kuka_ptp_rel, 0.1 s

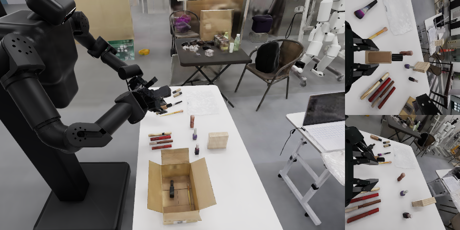R joints -39 -30 66 -105 -105 13 -50, 451 47 204, 51 46 -72, 9 -87 -49, 38. L joints -3 49 -38 -108 49 24 16, 427 176 103, 69 -33 -64, -42 -91 2, 33. Camera 492 -793 860, 0 77 -64, 100 -1 0

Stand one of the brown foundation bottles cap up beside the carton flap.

R: GRIP(39.8)
L: PTP_REL {A1 0.31, A2 -1.56, A3 -0.01, A4 0.26, A5 -2.23, A6 -0.47, A7 -0.66}
L: GRIP(0.0)
